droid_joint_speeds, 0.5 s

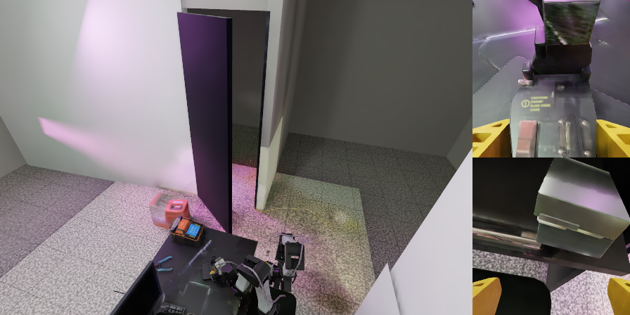R joints 104 138 29 -6 55 103, 99 -77 27, 85 -3 -53, 11 -96 24, 74. L joints -21 104 21 55 10 4, 349 66 164, 75 -47 -46, -53 -85 0, 55. Camera -4 747 1519, 26 -77 -58, -95 -32 0

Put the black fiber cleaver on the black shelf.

[-0.01, 0.00, -0.01, 0.01, 0.00, -0.01, 0.19, 0.00, 0.00, 0.00, 0.00, 0.00, 0.00, 0.85]
